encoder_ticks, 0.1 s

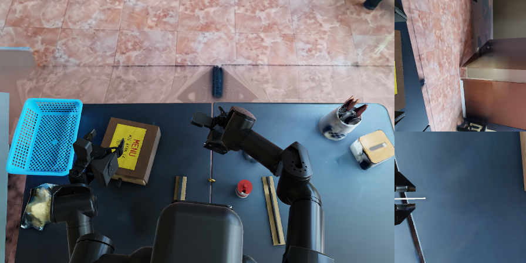R joints -63 -13 90 -59 -31 43 40, 529 -25 56, 6 30 -95, 98 -20 0, 14. L joints 21 13 24 -128 11 37 -29, 458 341 227, 93 -22 -28, -23 -97 0, 105. Camera 40 -1 1257, 40 2 -92, 8 -100 1
1332,1896,3069,1380,1692,2534,2507,14,2290,2191,2316,596,2177,2464,1715,105

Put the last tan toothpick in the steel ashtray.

1335,1904,3073,1396,1698,2521,2512,15,2290,2191,2316,596,2177,2464,1715,105
